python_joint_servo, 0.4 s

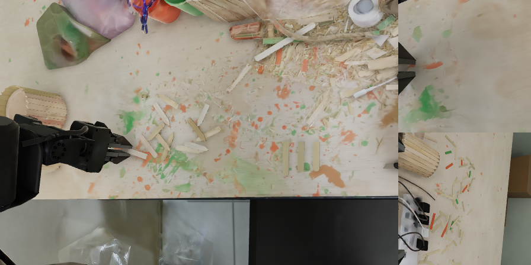R joints 22 -13 -27 -153 0 70 40, 364 -331 242, 80 20 -56, 26 -97 3, 107. L joints -111 64 -171 -138 -163 -46 12, 179 332 31, 0 0 -100, 97 -26 0, 9. Camera 152 -202 718, 8 47 -88, 3 -88 -47
right.servo_j([0.379, -0.218, -0.479, -2.662, 0.002, 1.225, 0.704])
right.gripper.move(0.107)
left.servo_j([-1.936, 1.109, -2.983, -2.416, -2.837, -0.806, 0.217])
left.gripper.move(0.009)

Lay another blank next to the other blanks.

left.servo_j([-2.027, 1.124, -3.060, -2.453, -2.852, -0.804, 0.232])
left.gripper.move(0.004)
